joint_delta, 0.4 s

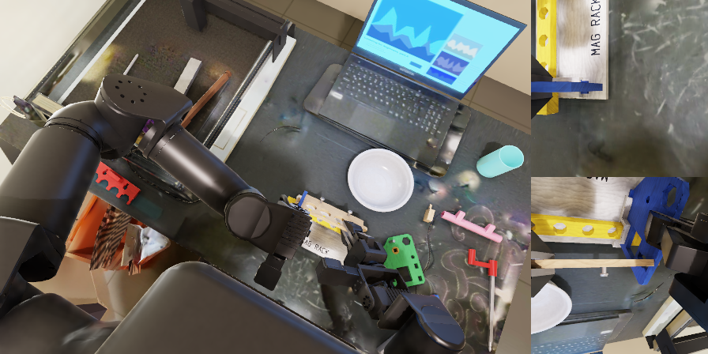R joints -30 -61 84 -125 10 34 -1, 348 -110 108, 58 50 -64, 73 3 69, 8. L joints -64 27 -113 -114 -50 16 -74, 299 17 94, 26 2 -97, -5 100 0, 8. Camera 166 16 899, 24 13 -96, 49 -87 0

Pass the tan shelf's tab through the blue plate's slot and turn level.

R554526540552620502333492 L501500500498501499501492
